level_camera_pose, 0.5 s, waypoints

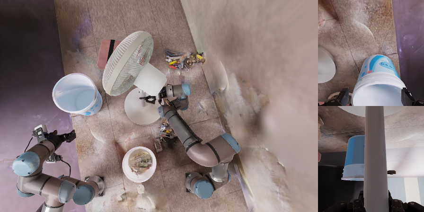R -38 1043 312, -96 26 -7, 7 -1 -100, 37. L -444 944 65, 1 88 48, -100 1 -1, 88. Camera 1363, 8 97 23, 100 -8 0
R490761328404526493507499400037 L389736266501588548400501499088

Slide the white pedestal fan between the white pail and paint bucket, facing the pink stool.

R481759321404526511488496401000
